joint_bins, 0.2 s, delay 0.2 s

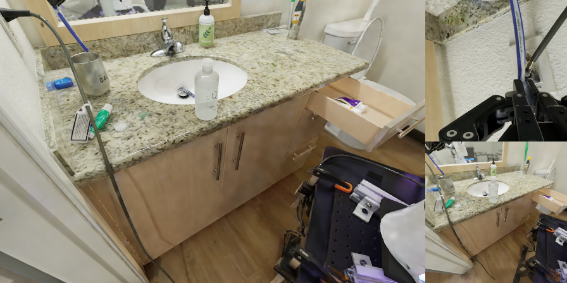R joints -26 49 31 -69 43 149 -70, 901 -6 248, 68 54 -50, -51 84 21, 10. Camera 303 325 366, 32 -63 -71, -88 -48 3

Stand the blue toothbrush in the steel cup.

128 127 128 127 128 130 128 0
